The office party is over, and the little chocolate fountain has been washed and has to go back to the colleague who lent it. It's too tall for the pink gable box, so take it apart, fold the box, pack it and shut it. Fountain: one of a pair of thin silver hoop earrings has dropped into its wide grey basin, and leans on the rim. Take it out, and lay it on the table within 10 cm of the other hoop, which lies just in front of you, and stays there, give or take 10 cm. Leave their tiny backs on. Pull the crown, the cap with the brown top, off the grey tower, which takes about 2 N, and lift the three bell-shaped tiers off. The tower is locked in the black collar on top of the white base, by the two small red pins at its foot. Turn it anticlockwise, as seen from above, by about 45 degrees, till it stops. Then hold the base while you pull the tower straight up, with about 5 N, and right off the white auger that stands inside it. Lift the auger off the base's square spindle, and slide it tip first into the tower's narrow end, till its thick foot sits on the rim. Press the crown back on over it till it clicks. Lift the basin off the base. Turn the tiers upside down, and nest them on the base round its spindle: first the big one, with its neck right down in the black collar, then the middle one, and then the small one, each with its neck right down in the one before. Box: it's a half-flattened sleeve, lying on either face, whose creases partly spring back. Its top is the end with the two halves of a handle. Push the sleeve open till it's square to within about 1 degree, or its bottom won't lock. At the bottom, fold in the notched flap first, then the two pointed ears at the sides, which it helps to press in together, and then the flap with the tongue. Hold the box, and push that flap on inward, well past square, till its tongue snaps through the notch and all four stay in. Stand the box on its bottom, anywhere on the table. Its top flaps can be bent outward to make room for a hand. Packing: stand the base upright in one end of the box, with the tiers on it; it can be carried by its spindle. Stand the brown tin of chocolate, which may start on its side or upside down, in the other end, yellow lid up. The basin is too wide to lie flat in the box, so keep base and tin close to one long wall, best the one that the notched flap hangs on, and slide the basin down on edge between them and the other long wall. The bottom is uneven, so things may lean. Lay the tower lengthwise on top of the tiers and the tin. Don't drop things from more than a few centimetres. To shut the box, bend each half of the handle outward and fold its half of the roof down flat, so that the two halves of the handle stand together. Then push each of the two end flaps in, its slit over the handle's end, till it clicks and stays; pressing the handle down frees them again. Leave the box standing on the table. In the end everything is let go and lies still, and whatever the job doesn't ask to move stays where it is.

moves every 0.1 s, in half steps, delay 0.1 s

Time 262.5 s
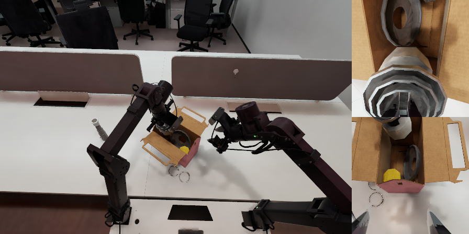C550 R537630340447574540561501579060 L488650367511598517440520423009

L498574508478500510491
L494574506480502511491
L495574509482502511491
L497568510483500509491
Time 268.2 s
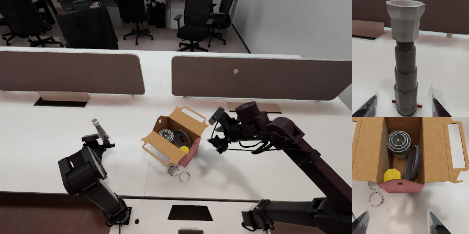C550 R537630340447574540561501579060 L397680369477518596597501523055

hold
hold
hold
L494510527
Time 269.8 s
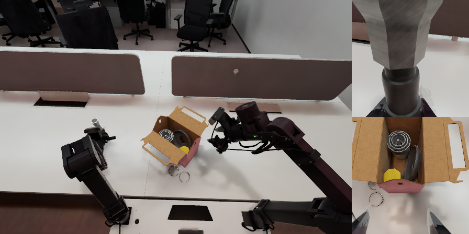C550 R537630340447574540561501579060 L394683383477517596597501524032

L500504500498500499490
hold
hold
L502476499
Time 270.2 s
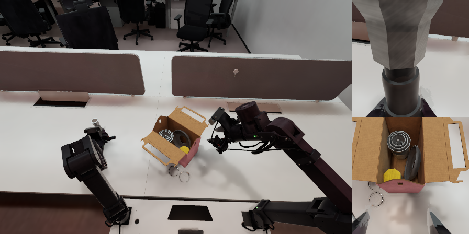C550 R537630340447574540561501579060 L394683383477517596597501524032

L504448499
L533420495499504491490
L561406491496506484490
L581408487486510464490
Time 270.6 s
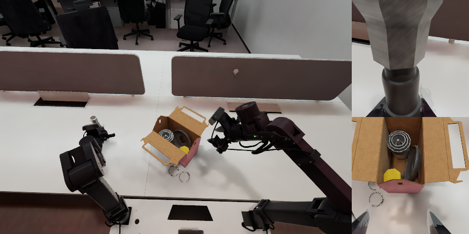C550 R537630340447574540561501579060 L399672381479522595597496522032

L586418485475512446490
L589422483467512436490
L596428481466514433490
L599434476460512438490
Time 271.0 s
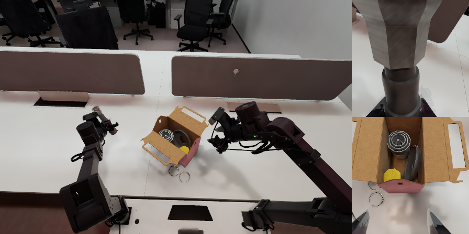C550 R537630340447574540561501579060 L415656378497543590592465519032

L602434473457510441490
L611452465455506449490
L617472460451502454490
L619488459447498463490
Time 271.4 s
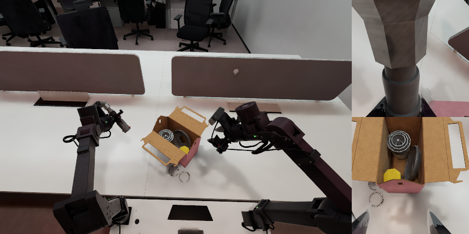C550 R537630340447574540561501579060 L439646372521568571576443531032

L613488459448494472490
L611486459448492480490
L611486459446490484490
L611488459446488486490
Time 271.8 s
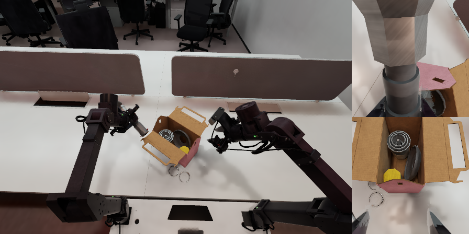C550 R537630340447574540561501579060 L458644365529583548569447549032

L611490459448486486490
L611504465452486492490
L612516469459486498490
L612528476463486503490
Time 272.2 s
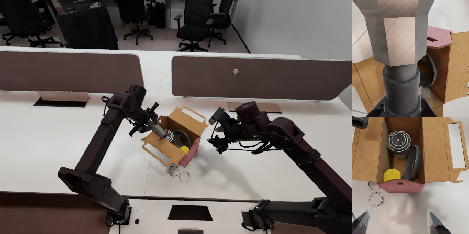C550 R537630340447574540561501579060 L483645358530593519564465569032

L611530479465486506490
L596548502470488510490
L580564520474490511490
L542544519485494508490
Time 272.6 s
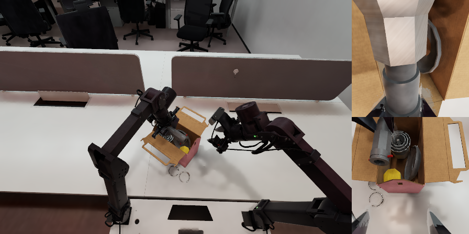C550 R537630340447574540561501579060 L501655359524597502562483577032

L512514508495496503490
L500490500
L500492500
L500492500
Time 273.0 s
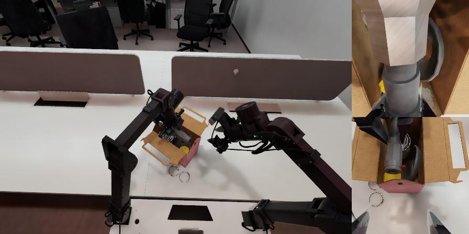C550 R537630340447574540561501579060 L502657359523597501561485578032

L499492502
L500494500
L500496500
hold
